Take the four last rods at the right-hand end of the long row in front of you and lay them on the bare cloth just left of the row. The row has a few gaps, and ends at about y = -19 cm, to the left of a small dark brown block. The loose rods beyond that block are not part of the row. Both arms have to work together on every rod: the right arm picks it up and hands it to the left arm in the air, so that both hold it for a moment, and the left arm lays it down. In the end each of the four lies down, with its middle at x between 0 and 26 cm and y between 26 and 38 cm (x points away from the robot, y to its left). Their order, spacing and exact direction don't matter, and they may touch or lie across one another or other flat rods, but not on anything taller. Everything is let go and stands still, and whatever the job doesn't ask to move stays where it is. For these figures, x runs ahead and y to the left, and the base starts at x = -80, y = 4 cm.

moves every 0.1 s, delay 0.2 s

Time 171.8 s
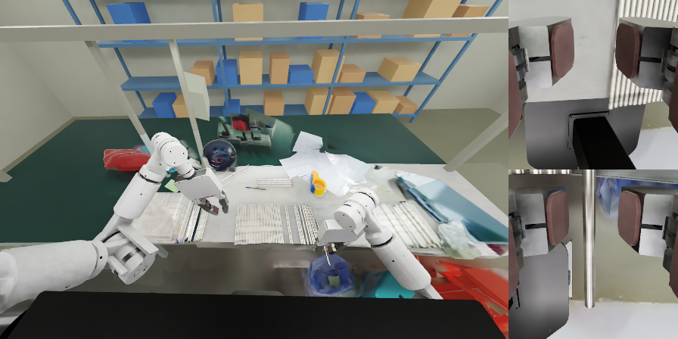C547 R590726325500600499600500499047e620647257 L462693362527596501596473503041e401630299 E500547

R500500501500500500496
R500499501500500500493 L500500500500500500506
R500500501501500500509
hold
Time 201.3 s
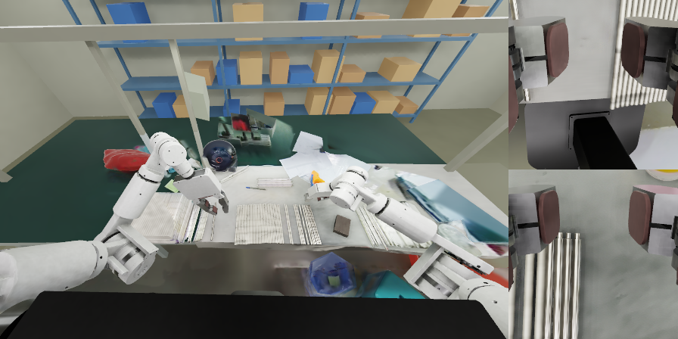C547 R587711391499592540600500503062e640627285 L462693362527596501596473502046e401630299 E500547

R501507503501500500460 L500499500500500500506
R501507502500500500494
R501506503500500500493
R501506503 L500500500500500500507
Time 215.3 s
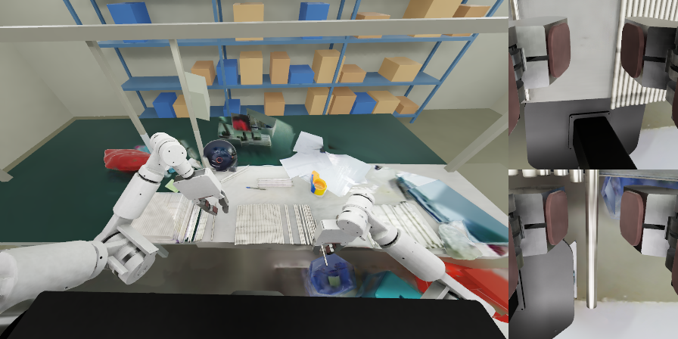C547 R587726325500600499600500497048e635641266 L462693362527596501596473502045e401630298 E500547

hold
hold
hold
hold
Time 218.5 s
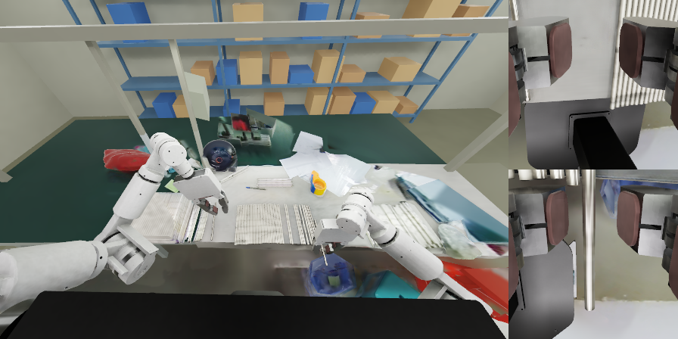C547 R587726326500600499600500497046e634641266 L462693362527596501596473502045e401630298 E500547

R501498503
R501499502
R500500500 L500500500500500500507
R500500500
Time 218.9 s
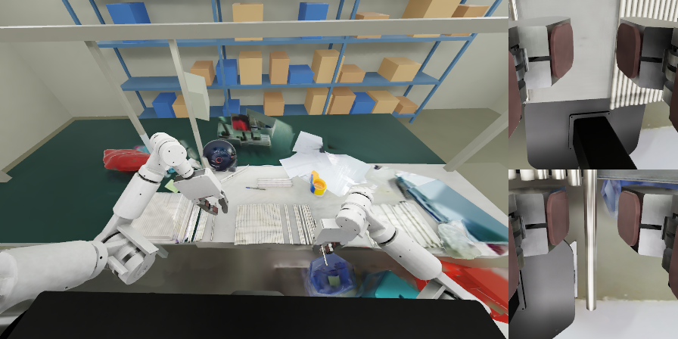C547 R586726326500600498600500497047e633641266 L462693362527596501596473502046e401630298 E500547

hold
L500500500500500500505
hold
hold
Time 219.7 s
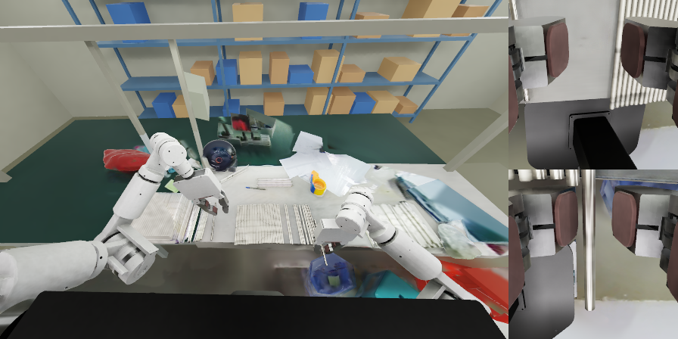C547 R586726326500600499600500497038e634641266 L462693362527596501596473502047e401630298 E500547

R500500501 L500500500500500500506
hold
Re494503497
Re493503496 L500500500500500500507
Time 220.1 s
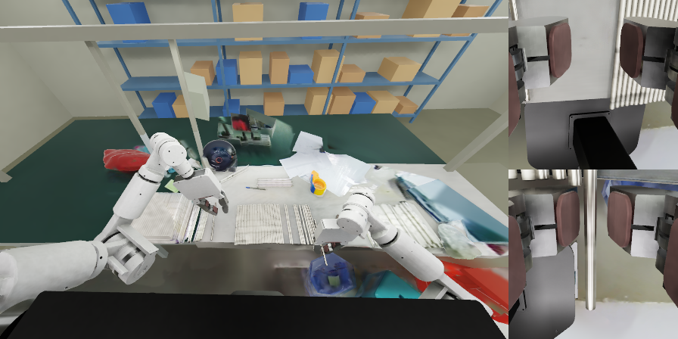C547 R586726326500600499600500497032e634641265 L462693362527596501596473502044e401630298 E500547

R499500500500500500491
R499500500500500500491
R499499501 L500500500500500500506
hold
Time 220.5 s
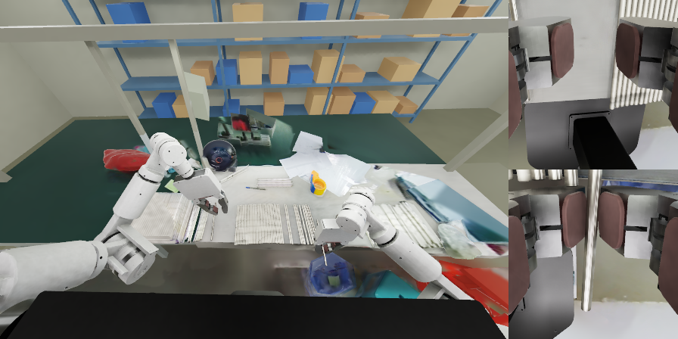C547 R587726326500600499600500497022e632642264 L462693362527596501596473502045e401630298 E500547

R500500501500500500493
R500500500500500500494
R500500500500500500505
R500500500e495503495
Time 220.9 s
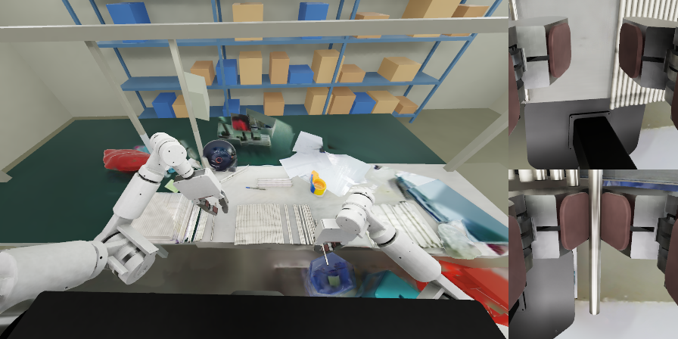C547 R586726326500600499600500497015e632642264 L462693362527596501596473502047e401630298 E500547

R500500498e494504494
R499500497 L500499500500500500507
R500500498500499500507
hold
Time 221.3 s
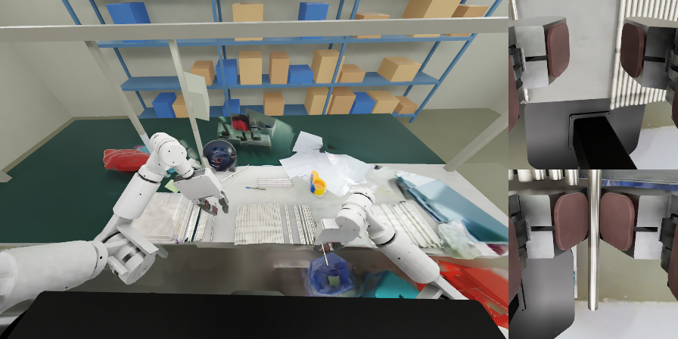C547 R587726326500600499600500497015e631643263 L462693362527596501596473502048e401630298 E500547

L500500500500500500505
hold
hold
hold
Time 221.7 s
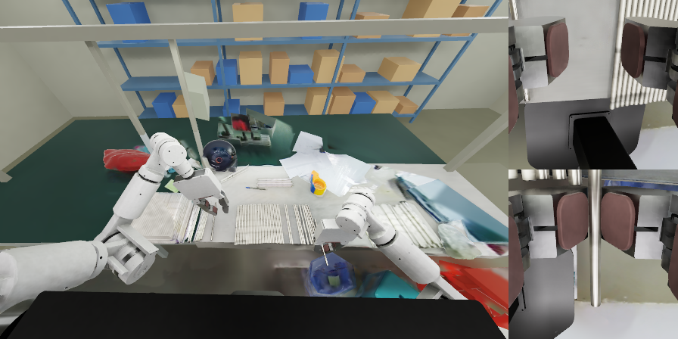C547 R586726326500600499600500497017e631643263 L462693362527596501596473502046e401630298 E500547

hold
hold
hold
L500500500500500500506
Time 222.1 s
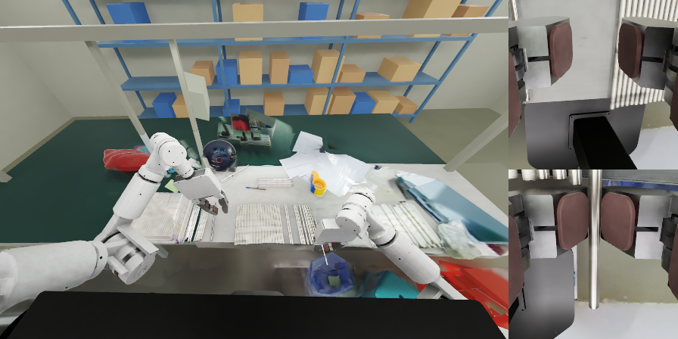C547 R586726326500600499600500497017e631643263 L462693362527596501596473502044e401630298 E500547

hold
hold
L500500500500500500507
hold
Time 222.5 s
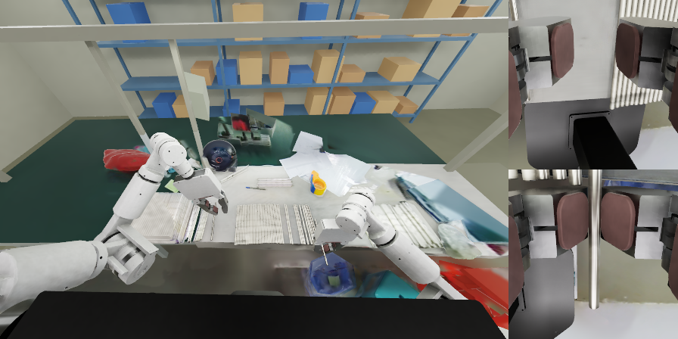C547 R586726326500600499600500497017e631643263 L462693362527596501596473502045e401630298 E500547

hold
L500499500500500500506
hold
hold
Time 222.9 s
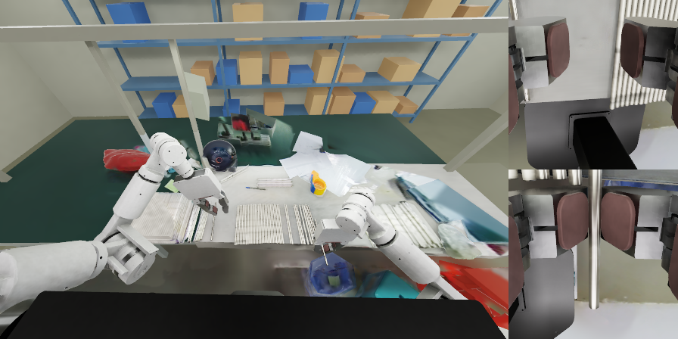C547 R586726326500600499600500497017e631643263 L462693362527596501596473502048e401630298 E500547

R500499499 L500500500500500500505
R500498498
R500494498
R500491498
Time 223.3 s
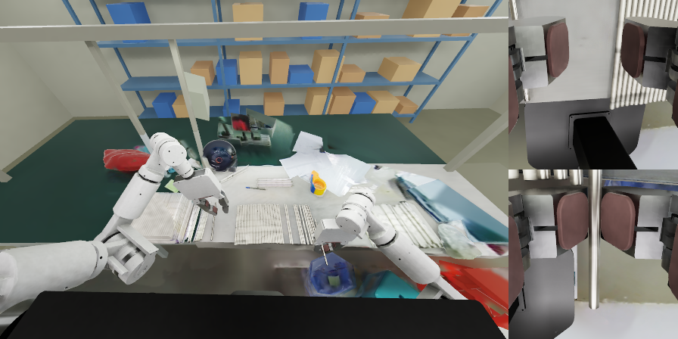C547 R586726326500600500600500498017e631643263 L462693362527596501596473502049e401630298 E500547

R500483501 L500500500500500500505
R500476502e490500507
R499469510e487497515
R497466514 L500499500500500500506
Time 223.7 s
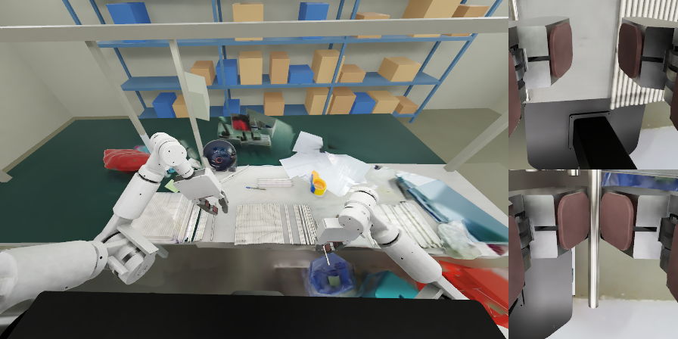C547 R587721325500600499600500498017e630643265 L462693362527596501596473502044e401630298 E500547

R499467519
R499470520
R500483512 L500500500500500500506
R499494504
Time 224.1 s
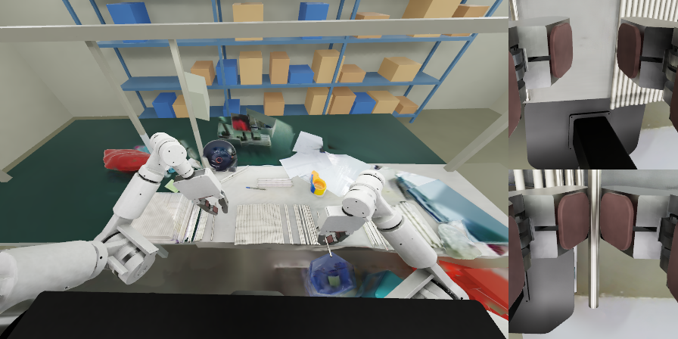C547 R587707331500600499600500498017e626640273 L462693362527596501596473502046e401630298 E500547

hold
L500500500500500500506
hold
hold
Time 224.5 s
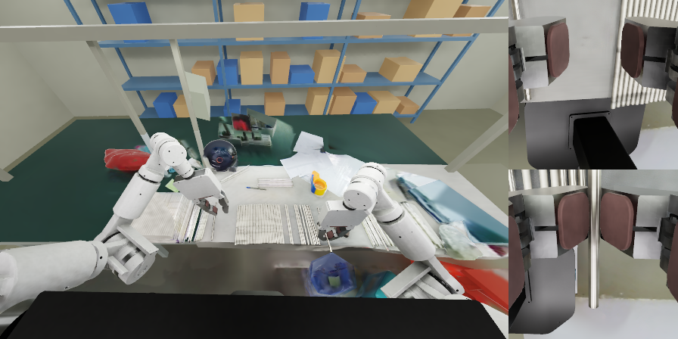C547 R587704333500600500600500498017e625639276 L462693362527596501596473502048e401630298 E500547

L500500500500500500506
hold
R493502502500501501500e498500500
R473506507500499504500e492500503 L500500500500500500505
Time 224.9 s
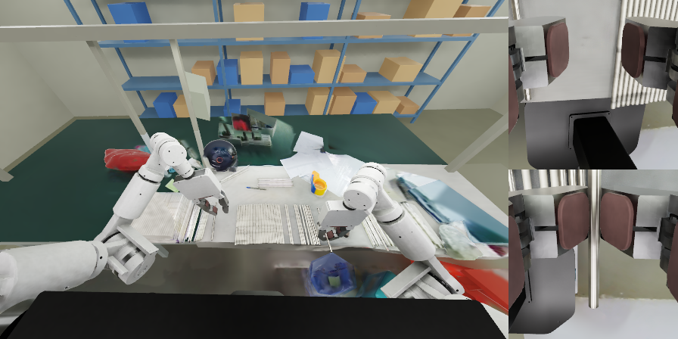C547 R587704333500600500600500498017e624639276 L462693362527596501596473502046e401630299 E500547

R447510512500497508500e484498508
R423512515499496511500e476497512
R404513516499496514500e469494515
R389510516499496516500e464492516
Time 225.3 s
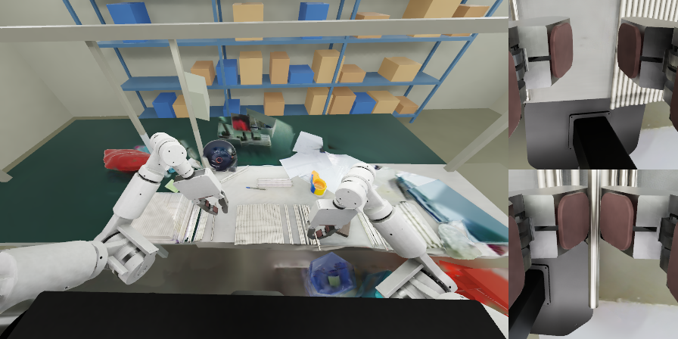C547 R571708337491600499600509500017e620638278 L462693362527596501596473502044e401630298 E500547

R383507513499496516500e460489517
R380503511499497516500e458487517
R383499509499499515500e458485515 L500499500500500500505
R390495507499500514500e459484513
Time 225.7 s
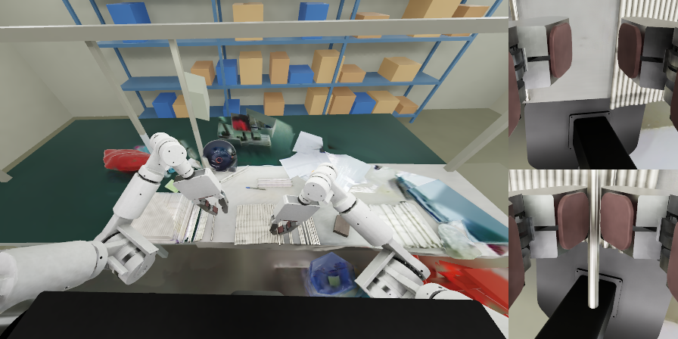C547 R524712344468595497595532505017e605635285 L462693362527596501596473502047e401630298 E500547

R402492506499501513500e463484510
R417491505500501511500e467485507 L500500500500500500508
R434492504500501509500e473487505
R452494504500501506500e480490503
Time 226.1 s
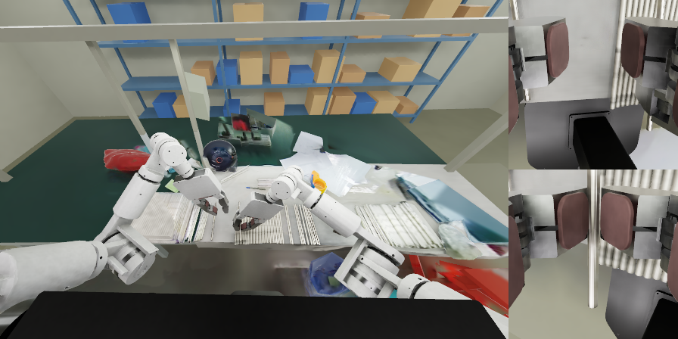C547 R480710348449586497586551504017e590629290 L462693362527596501596473502048e401630298 E500547

R472496503500501504500e488494502 L500500500500500500507
R489497501e497498500
R499499500
L500500500500500500505
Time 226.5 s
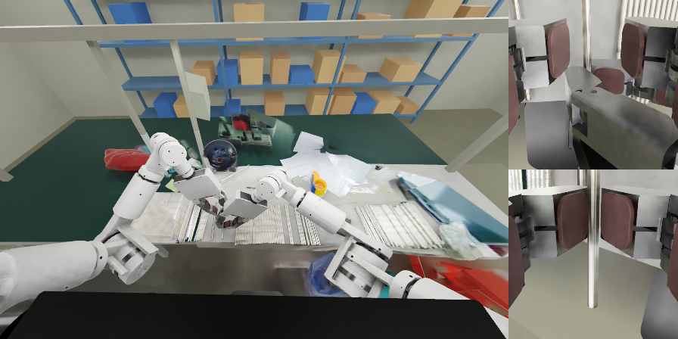C547 R462708349442582498582558502017e582625292 L462693362527596501596473502045e401630298 E500547

hold
hold
hold
L500499500500500500505
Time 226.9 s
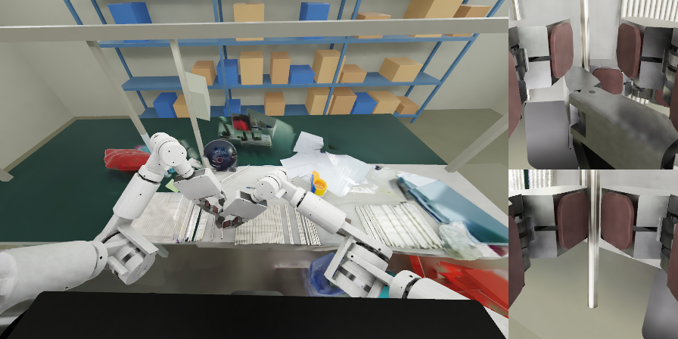C547 R462708349442581498581558502017e582625292 L462693362527596501596473502044e401630298 E500547

hold
hold
L500500500500500500505
hold
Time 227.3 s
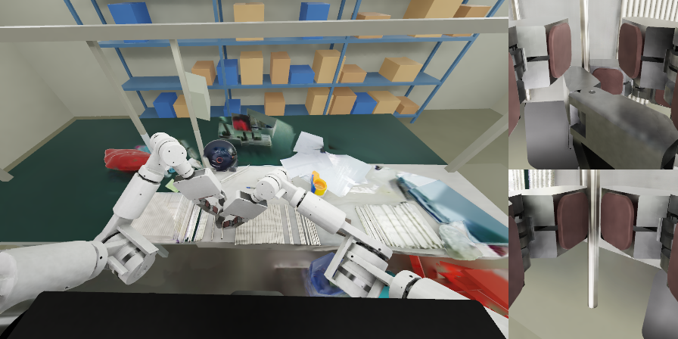C547 R462708349442581498581558502017e582625292 L462693362527596501596473502047e401630298 E500547

hold
L500500500500500500506
hold
hold
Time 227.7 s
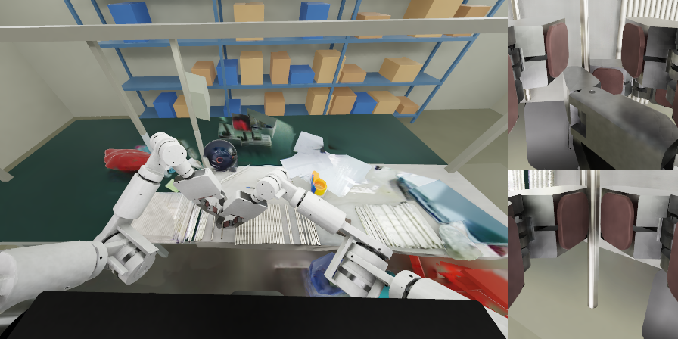C547 R462708349442581498581558502017e582625292 L462693362527596501596473502047e401630298 E500547

L500500499500500500507
hold
hold
L500500500500500500507
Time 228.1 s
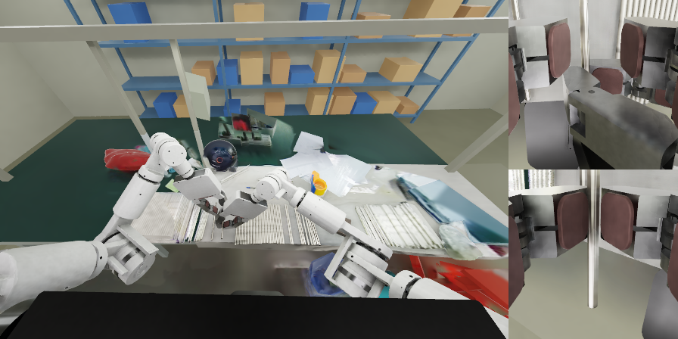C547 R462708349442581498581558502017e582625292 L462693362527596501596473502045e401630298 E500547

hold
hold
L500500500500500500506
hold
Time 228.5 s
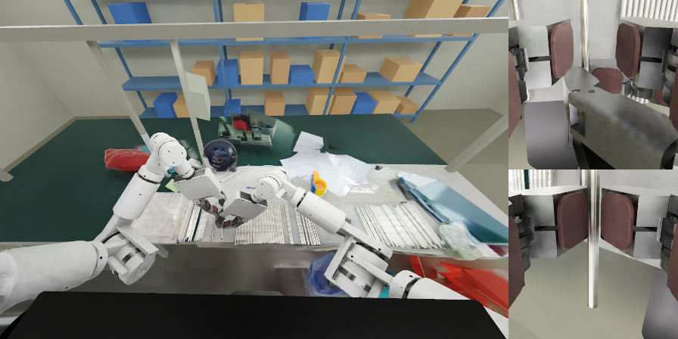C547 R462708349442581498581558502017e582625292 L462693362527596501596473502045e401630298 E500547

hold
L500505500500500501506
L500511500
L501514499499499500500
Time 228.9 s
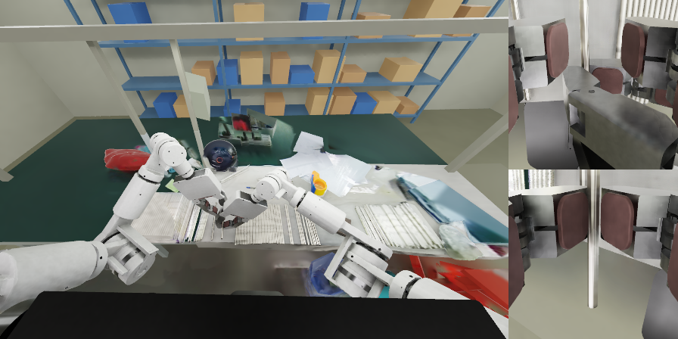C547 R462708349442581498581558502017e582625292 L462693362527596501596473502049e401630298 E500547

L500515499499499500506
L500515499
L500514499500499501500
L500508500
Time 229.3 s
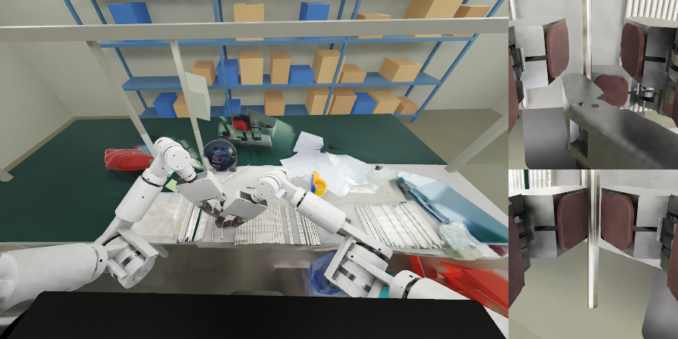C547 R462708349442581498581558502017e582625292 L462699362527596501596473503046e401631297 E500547

L501507500
L502509500
L502511499
L502510500500500500506
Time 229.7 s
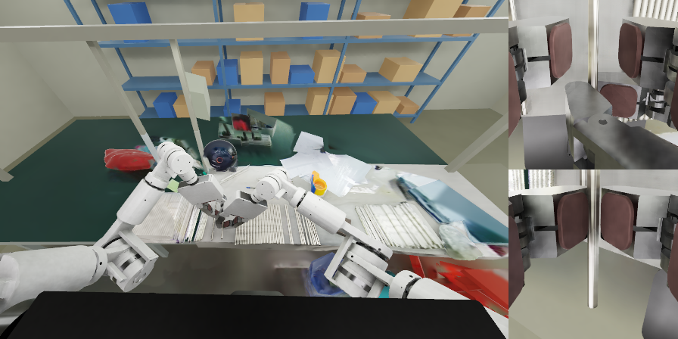C547 R462708349442581498581558502017e582625292 L462703362526597501596474504044e401633295 E500547

L502508500
L502507500
L502507500500500500508
L501506499
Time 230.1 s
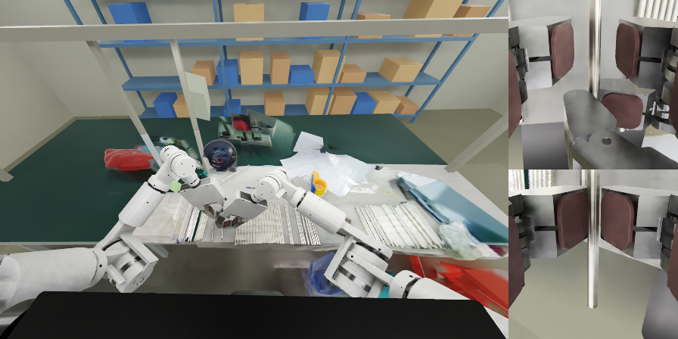C547 R462708349442581498581558502017e582625292 L463707362526597501596474505045e401634294 E500547

L501505499
L501505500500500500487
L501505500500500500480
L501504500
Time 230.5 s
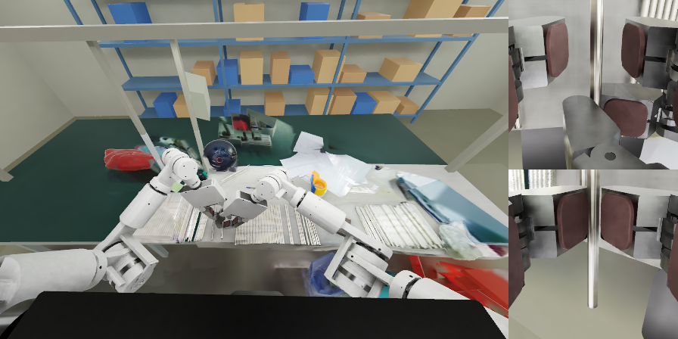C547 R462708349442581498581558502017e582625292 L464709362526597501596474505049e401634293 E500547

L501503500500500500506
hold
L500501500500500500493
hold
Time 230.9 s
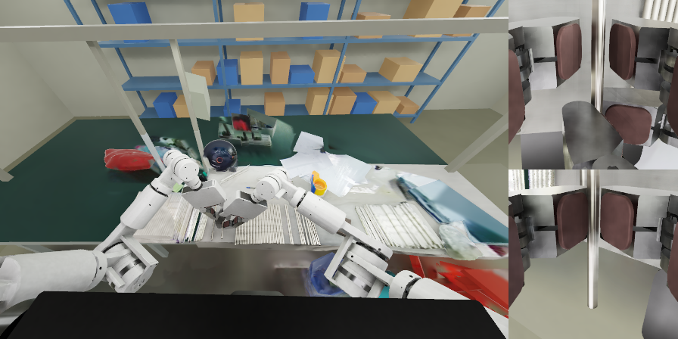C547 R462708349442581498581558502017e582625292 L464711362526597501596474505025e401635293 E500547

L499499500500500500509
L499497500
L499494500
L498491500
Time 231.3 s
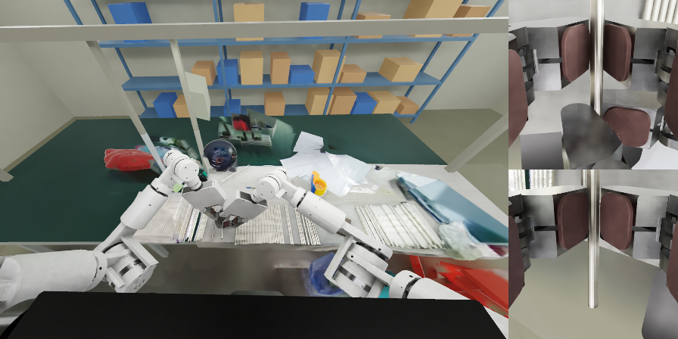C547 R462707349442581498581558502017e582625292 L464711362526597501596474505018e401635293 E500547

L498493500
L499496501
hold
hold
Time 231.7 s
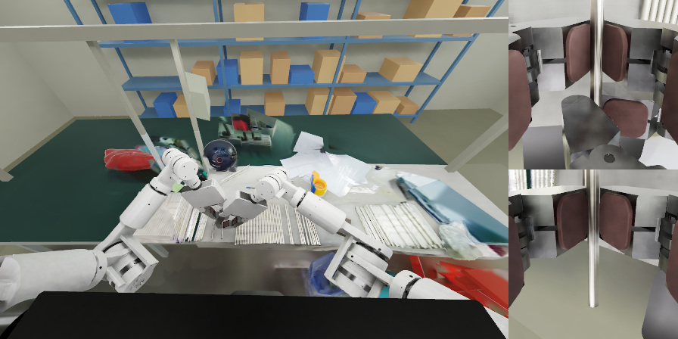C547 R462707349442581498581558503017e582625292 L464709362526597501597474504018e401634293 E500547

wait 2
L500498500
L499496500
L499497500
hold
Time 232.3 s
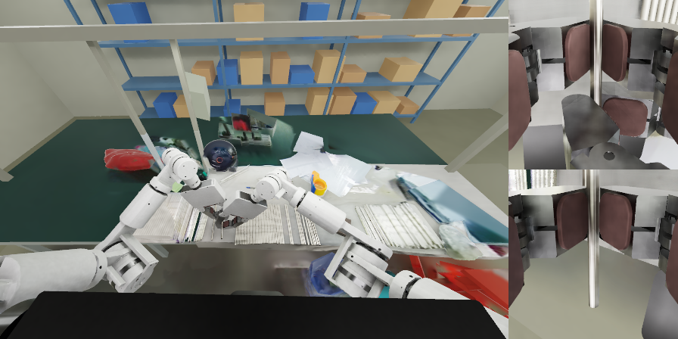C547 R462707349442581498581558503017e582625292 L463709362526597501597474504019e401634293 E500547

hold
hold
R500500500500500499520
R500500500500500499520
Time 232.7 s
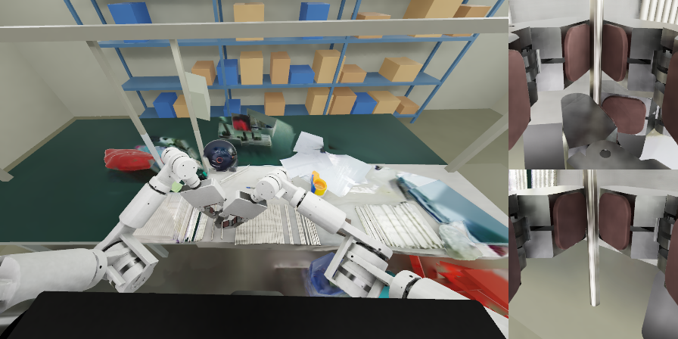C547 R462707349442581498581558503017e582625292 L463708362526597501597474504019e401634293 E500547

R500499500500500500517
R500499500500500500509e513495510
R510486500e524494514
R523474504
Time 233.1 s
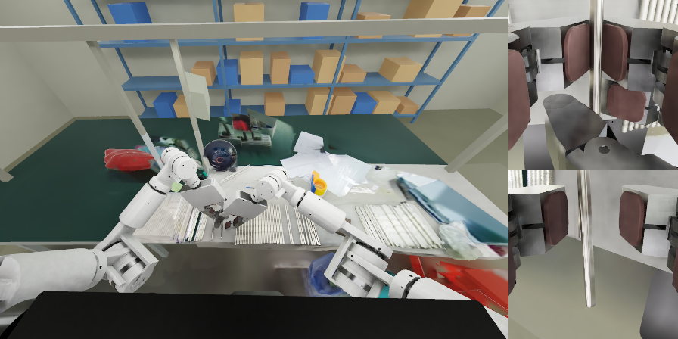C547 R462707349442582498582558502046e583625292 L463708362526597501597474504019e401634293 E500547

R530469501503501494516
R537471499505502487519
R538471498506502484505e510476524
R538471498506502484500e506471526
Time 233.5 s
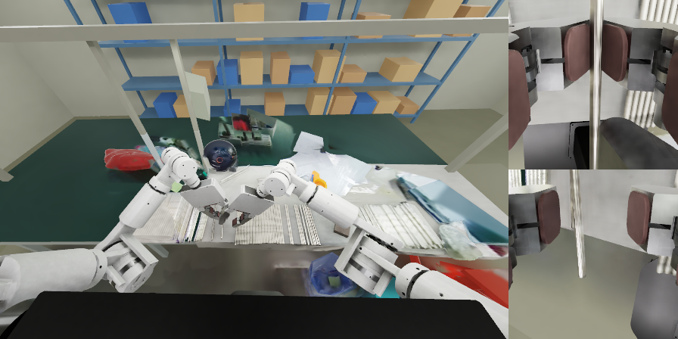C547 R473698350449586501586551502061e590622297 L463708362526597501597474504019e401634294 E500547

R541472499506501483500
R540472498506501484500
R520483498504500491500
R503496497
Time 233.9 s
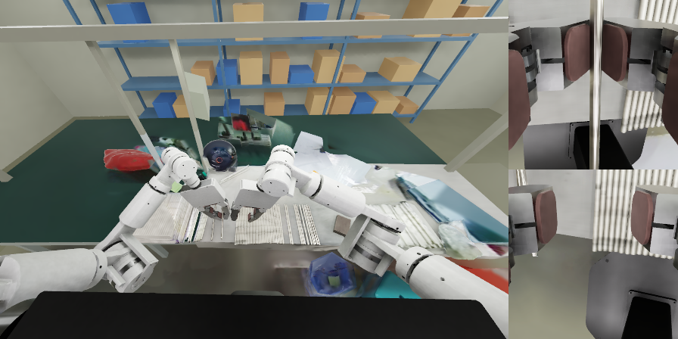C547 R491686350471595509596529502062e591613305 L463708362526597501597474504019e401634293 E500547

R499502496
R500503496
R500503496
R500502497
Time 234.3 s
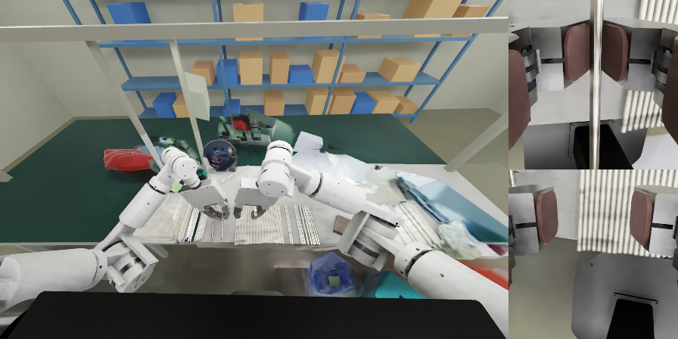C547 R494682350476596512597524503062e589610307 L463708362526597501597474504019e401634293 E500547

R500501498
hold
hold
hold
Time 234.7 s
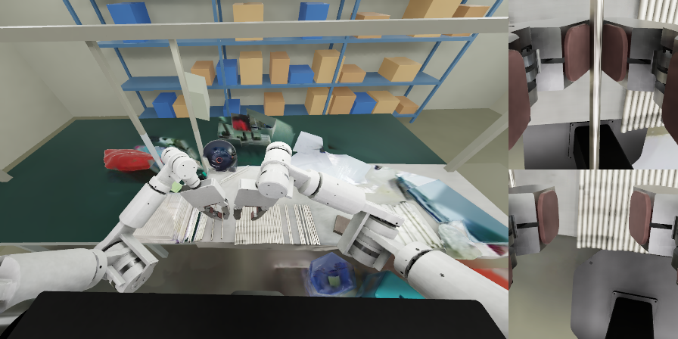C547 R493683349476596512597524503062e589610307 L463708362526597501597474504019e401634293 E500547

hold
hold
L496504502500501503500
L492508503500501505500
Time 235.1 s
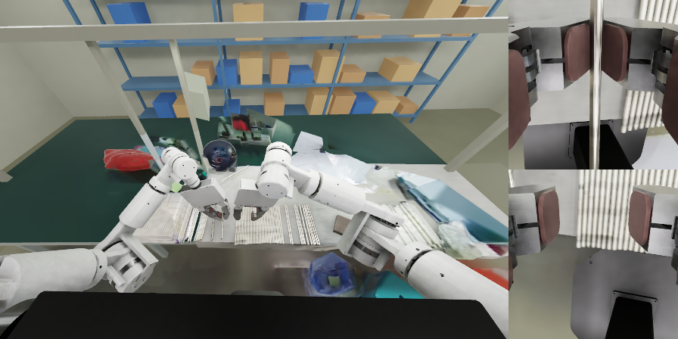C547 R493683349476596512597524503062e589610307 L463708362526597501597474504019e401634294 E500547

L491509504500501506500
L491509504500501507500
L494506503500501505500
L494506502500501504500
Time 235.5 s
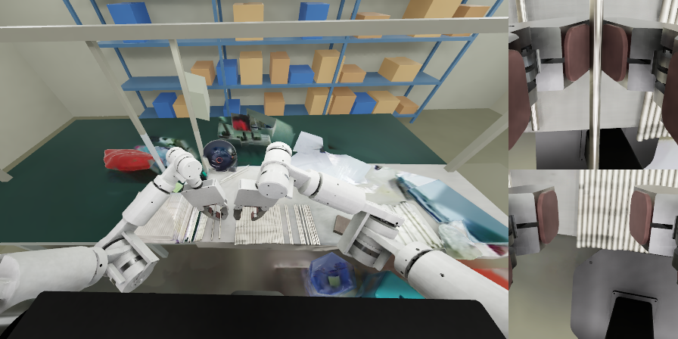C547 R493683349476596512597524503063e589610307 L460711363519598500598481503019e402633295 E500547

L492508503500500505500
L491509504499501507500
L491509504499501507500e502491511
L494505503500500504500e498494507
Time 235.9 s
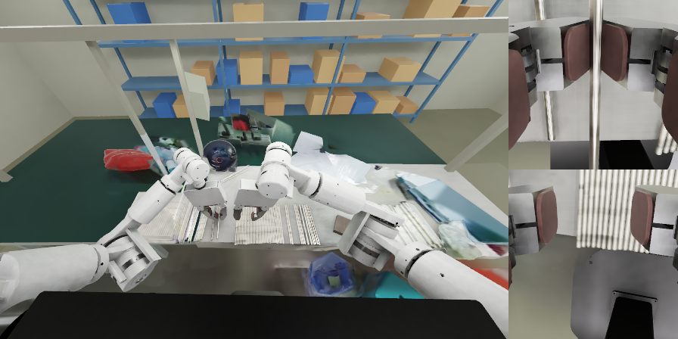C547 R493683349476596512597524503064e589610307 L456714364511599500599489503019e403631297 E500547

L495507502500500504500
L495511502500500506500
L496507501500500505500
L500503500
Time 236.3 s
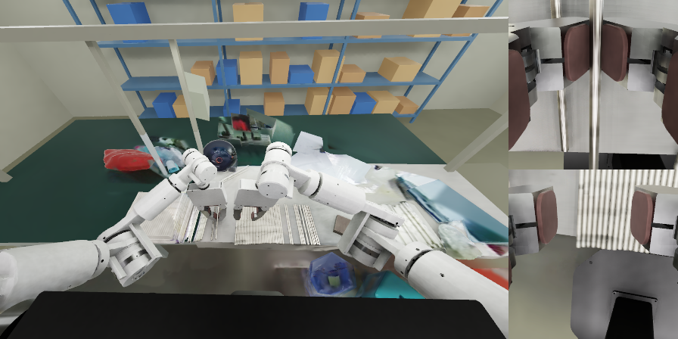C547 R493683349476596512597524503063e589610307 L454718365503600499600497503019e404629300 E500547

L500503501
L500502500500501500505
L500501500500501500505e493498503
L500500500500500500508e493497503
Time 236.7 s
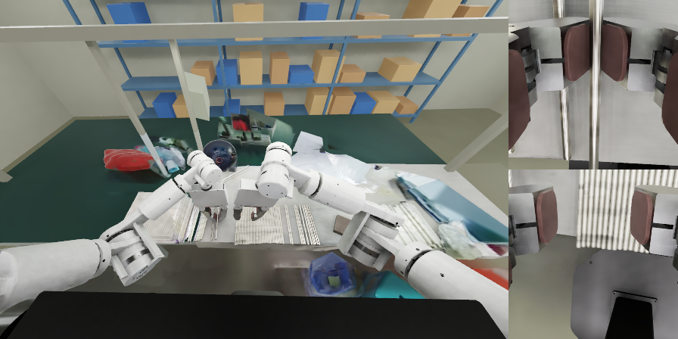C547 R493683349476596512597524503062e589610307 L453720366500600500600500502021e406628301 E500547

L498499500500500500510
hold
hold
L500489500
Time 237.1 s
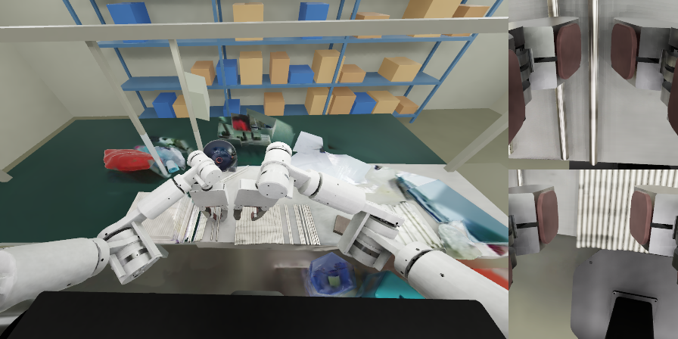C547 R493683349476596512597524503063e589610307 L454720366501600500600499502031e405627302 E500547

L500478500500500500506
L510464498501500492523
L518454494501500485514
L519450492501500482500
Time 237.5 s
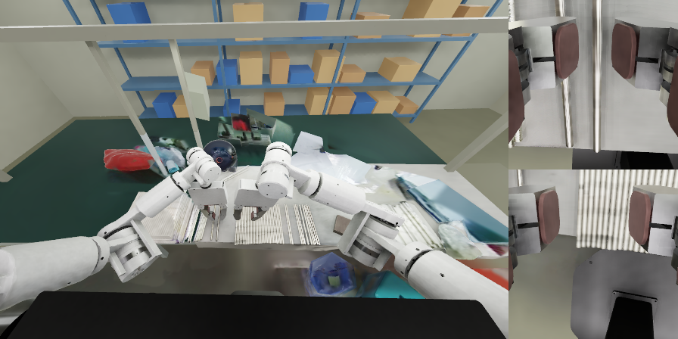C547 R494683349476596512597524503062e589610307 L455713365502600500600498501039e404627302 E500547

L519451492501500482500
L509472496500499490500
L501492500
hold
